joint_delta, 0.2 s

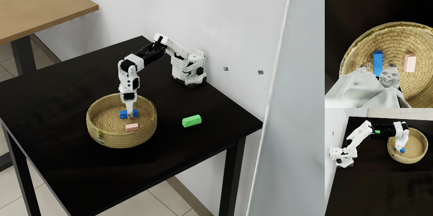R joints -5 46 -44 86 55, 273 30 26, 1 0 -100, 55 84 1, 32. Camera 909 871 854, -53 -58 -61, -74 68 0

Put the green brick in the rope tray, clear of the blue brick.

R488439487548502501
